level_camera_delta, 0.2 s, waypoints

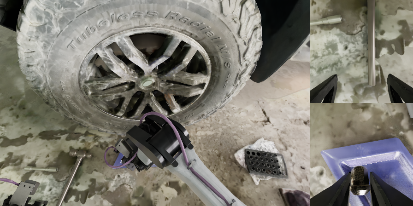R -124 808 264, -47 85 26, 51 2 86, 24. L -442 737 70, 10 89 44, 98 -1 -19, 65. Camera 872, 1 81 59, 100 -1 0

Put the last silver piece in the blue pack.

R509482520505487506476 L500500500500500500501
